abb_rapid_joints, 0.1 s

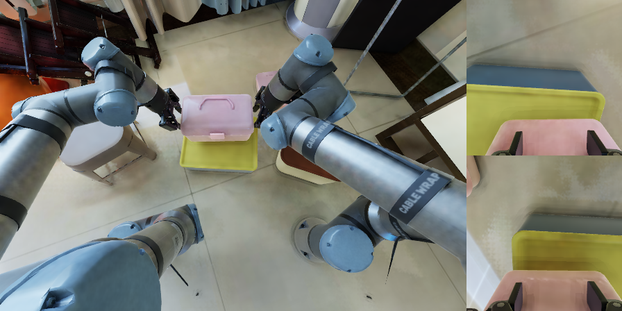R joints -54 -90 -121 -48 106 125, 425 -67 169, -1 34 -94, -100 -3 0, 63. L joints -72 -82 -124 -71 71 287, 415 204 167, 0 -34 -94, 100 3 -1, 63. Camera 79 7 766, 31 1 -95, 1 -100 0
T_ROB_R: MoveAbsJ [-54.3,-89.8,-121.4,-47.6,106.3,125.3], vmax, fine, tool0;
T_ROB_R: g_MoveTo 63.2;
T_ROB_L: MoveAbsJ [-72.0,-81.7,-123.7,-70.8,71.0,286.9], vmax, fine, tool0;
T_ROB_L: g_MoveTo 63.4;

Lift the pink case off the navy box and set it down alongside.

T_ROB_R: MoveAbsJ [-55.8,-92.9,-117.8,-48.4,106.9,123.8], vmax, fine, tool0;
T_ROB_R: g_MoveTo 63.4;
T_ROB_L: MoveAbsJ [-72.9,-85.4,-120.5,-69.9,70.8,286.1], vmax, fine, tool0;
T_ROB_L: g_MoveTo 62.6;
